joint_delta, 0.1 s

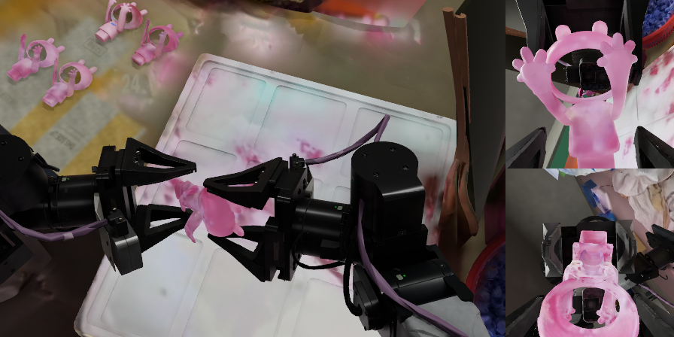R joints 40 105 71 11 -58 100, 271 88 252, -18 96 -20, -46 -27 -85, 59. L joints -15 71 18 51 44 61, 282 135 230, 52 -86 -3, -45 -24 -86, 60. Camera 73 -49 814, 41 20 -89, 44 -90 0

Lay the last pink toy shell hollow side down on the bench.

R505499501500503501487 L506504498501511500460
